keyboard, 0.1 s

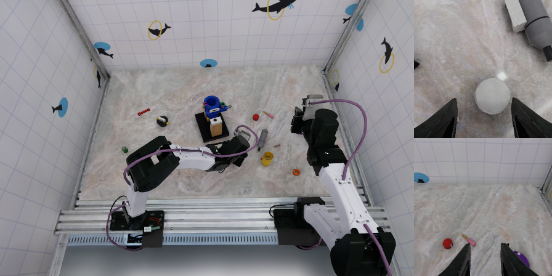R 298 704 502, -2 34 94, 100 0 2, 26. L 91 909 454, 37 73 58, 83 2 -56, 46. Camera 945, -4 87 49, 100 4 0

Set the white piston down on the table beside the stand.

R> d1 x1 L> f1 w1
